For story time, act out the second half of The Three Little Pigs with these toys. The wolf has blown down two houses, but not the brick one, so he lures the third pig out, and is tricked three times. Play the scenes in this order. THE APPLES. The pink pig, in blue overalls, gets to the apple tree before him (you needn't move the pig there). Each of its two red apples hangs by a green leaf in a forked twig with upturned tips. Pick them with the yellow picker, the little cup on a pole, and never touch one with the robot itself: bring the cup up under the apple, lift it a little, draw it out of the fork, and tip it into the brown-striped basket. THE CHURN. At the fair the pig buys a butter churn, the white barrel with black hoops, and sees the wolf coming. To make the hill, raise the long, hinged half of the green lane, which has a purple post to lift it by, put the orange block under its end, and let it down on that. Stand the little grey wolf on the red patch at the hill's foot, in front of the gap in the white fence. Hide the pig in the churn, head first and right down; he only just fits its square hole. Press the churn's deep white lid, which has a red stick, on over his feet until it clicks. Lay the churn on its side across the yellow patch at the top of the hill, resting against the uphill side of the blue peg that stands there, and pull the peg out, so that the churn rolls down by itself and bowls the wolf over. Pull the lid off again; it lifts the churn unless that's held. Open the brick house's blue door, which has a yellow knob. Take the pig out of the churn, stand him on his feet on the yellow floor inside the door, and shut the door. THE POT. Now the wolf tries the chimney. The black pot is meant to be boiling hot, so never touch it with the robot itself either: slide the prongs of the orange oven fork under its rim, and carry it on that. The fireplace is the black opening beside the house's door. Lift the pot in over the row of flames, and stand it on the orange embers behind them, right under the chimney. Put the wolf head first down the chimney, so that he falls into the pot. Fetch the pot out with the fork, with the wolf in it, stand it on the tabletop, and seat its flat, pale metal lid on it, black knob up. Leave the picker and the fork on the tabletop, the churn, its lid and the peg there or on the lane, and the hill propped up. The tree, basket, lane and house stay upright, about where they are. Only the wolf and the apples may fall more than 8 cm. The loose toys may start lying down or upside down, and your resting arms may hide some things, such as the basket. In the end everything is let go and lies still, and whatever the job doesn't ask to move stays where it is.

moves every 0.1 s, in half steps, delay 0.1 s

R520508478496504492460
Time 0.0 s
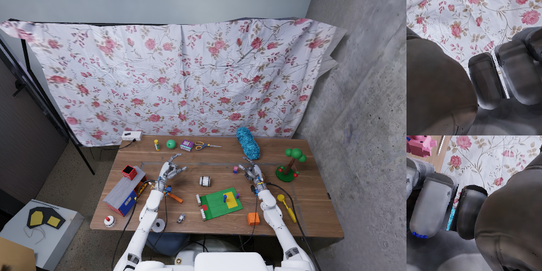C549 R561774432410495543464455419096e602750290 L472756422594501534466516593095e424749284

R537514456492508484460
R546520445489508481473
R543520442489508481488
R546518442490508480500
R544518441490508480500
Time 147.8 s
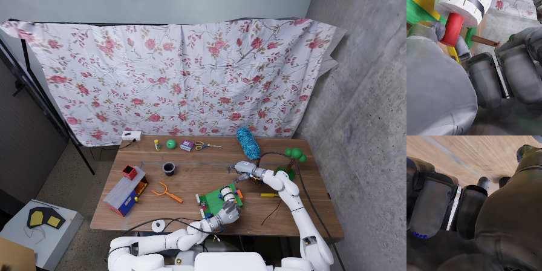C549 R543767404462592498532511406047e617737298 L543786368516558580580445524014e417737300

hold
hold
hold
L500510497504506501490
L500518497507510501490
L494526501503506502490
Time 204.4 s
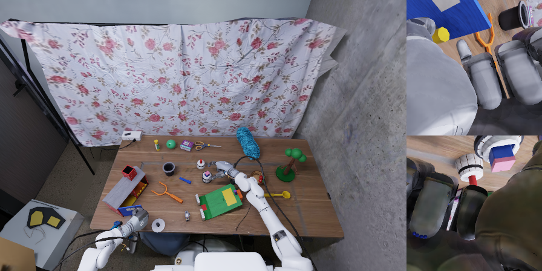C549 R514788423448586501502502400080e592747307 L411786359459549577588499548034e395700236

L505434491477480507465
L506434512475478509495
L502446520476478511500
L501456524476478511500
L500462526476478511500
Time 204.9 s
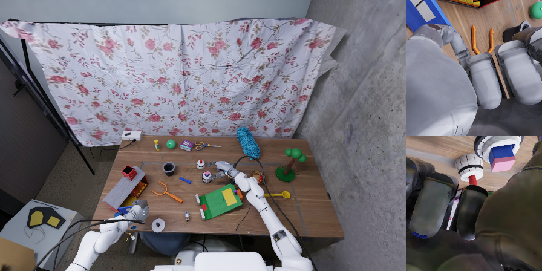C549 R514788423448586501502502400080e592747307 L410772361442560555576514564000e393694239

L497472526476478511500
L495478526476476511500
L493488525474476510500
L495494526474476510500
L493506525473476512500
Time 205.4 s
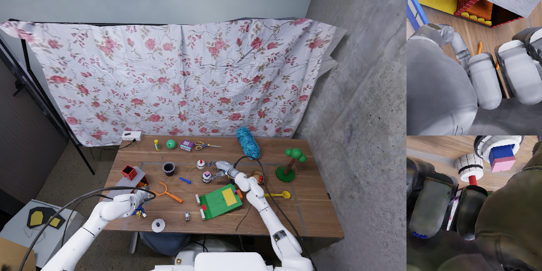C549 R514788423448586501502502400080e592747307 L410765368427564523555536575000e389689264

L493514522473476512500
L492542519477478510500e504560595
L496560525478480508500e508586593
L500580520481484508500e512598578
L512596517485492503500e517606562
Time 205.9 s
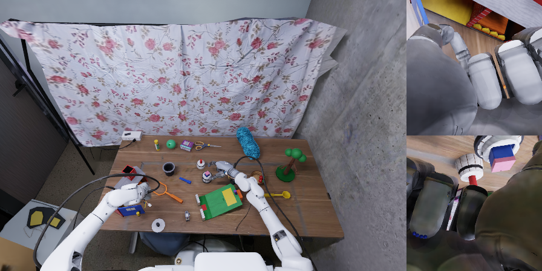C549 R514788423448586501502502400080e592747307 L407770370422562509544545578000e390693275

L528580497489498501500e514578534
L535550472493504499500e507542501
L520522442496504499500
L504512421
L501514434
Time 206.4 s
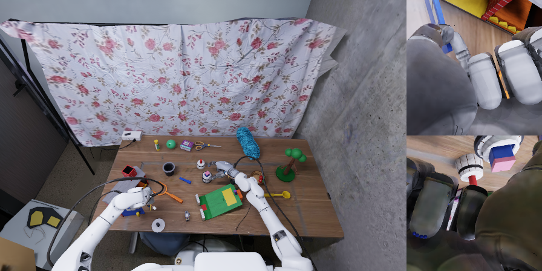C549 R514788423448586501502502400080e592747307 L410779365421561504541548577000e391705275

L492514435e511552440
L483512428e515558426
L489512443
L481510447
L471508446
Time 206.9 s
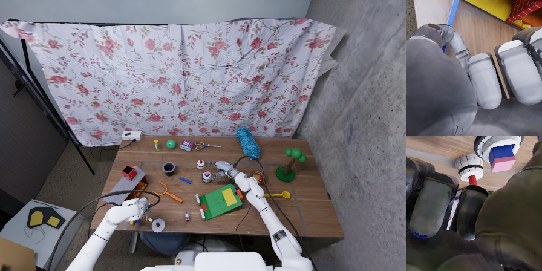C549 R514788423448586501502502400080e592747307 L406780352421561504542549577000e393713261

L472510448
L475508457
L476508466
L479510471
L483510476
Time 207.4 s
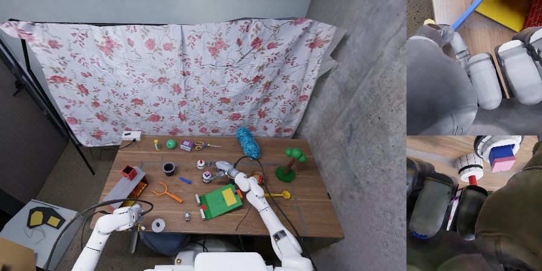C549 R514788423448586501502502400080e592747307 L400780344421561504542549577000e396716251

L487510477e499490482
L489510479e498488483
L488510480
L488508480
L486508482
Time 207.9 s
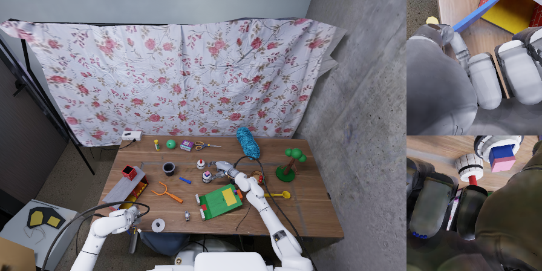C549 R514788423448586501502502400080e592747307 L396780341421561504542549577000e396715248

L492510484
L497510488
L500510487e497488495
L501510488e497488495
L500510487
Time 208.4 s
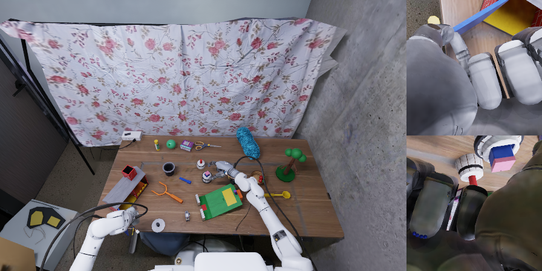C549 R514788423448586501502502400080e592747307 L395780340421561504541549577000e396714247

L501510488
L502508491
L501506496
L500504497
hold
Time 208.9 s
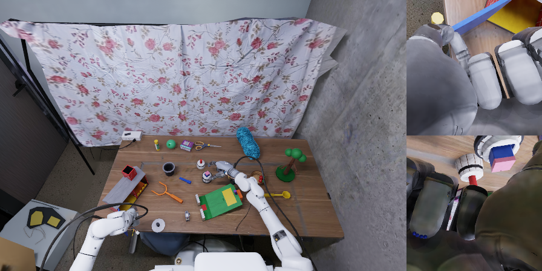C549 R514788423448586501502502400080e592747307 L395781339421561503542550576000e396714247

hold
hold
R501496498505490491467 L519478505
R501492498509480482467 L534460512
R499490502508484486489 L524466514
R499492502507486488500 L510466510
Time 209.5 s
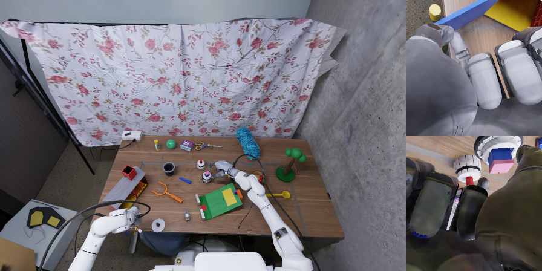C549 R514788423454589500510505401047e593745309 L399777340421562503542550576000e394711248

R500496497506486487500 L509460507
R500494500506488487500 L508458509
R499494502506490489500 L505466507
R497496500503492492500 L502478504
R500496497506486487500 L500490503e494478501
